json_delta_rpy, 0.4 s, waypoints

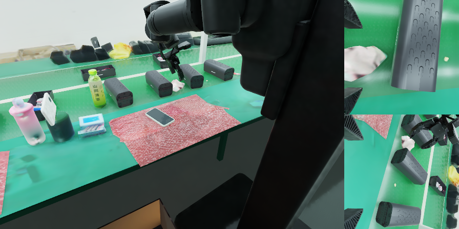R 267 -318 205, 78 26 -57, 30 -95 -2, 108. L 568 -49 68, 7 -37 -93, -99 7 -10, 98. Camera -377 595 552, 70 -45 -55, -54 -84 0

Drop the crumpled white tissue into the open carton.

{"left": {"position": {"x": 0.3, "y": 2.3, "z": -49.9}, "rotation": {"roll": 0.2, "pitch": 0.2, "yaw": -1.2}}}
